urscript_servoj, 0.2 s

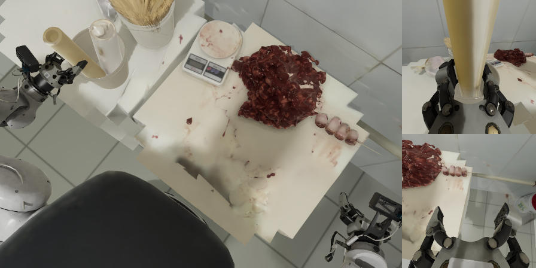R joints -88 -65 110 -121 -56 -11 65, 459 -368 203, 80 10 -59, 16 -99 4, 121. L joints 60 -2 7 -84 11 -7 87, 312 526 202, 97 -20 14, -21 -98 0, 57. Camera 208 -15 996, 17 13 -98, 61 -79 0
servoj([-1.5372, -1.1264, 1.9274, -2.1104, -0.9842, -0.2005, 1.1408]) # right
rq_move(0) # right
servoj([1.0556, -0.0347, 0.1291, -1.4707, 0.2002, -0.1298, 1.5170]) # left
rq_move(134) # left

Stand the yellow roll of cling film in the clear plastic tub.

servoj([1.4045, -0.0540, -0.2208, -1.4484, 0.2147, -0.1356, 1.5303]) # left
rq_move(77) # left
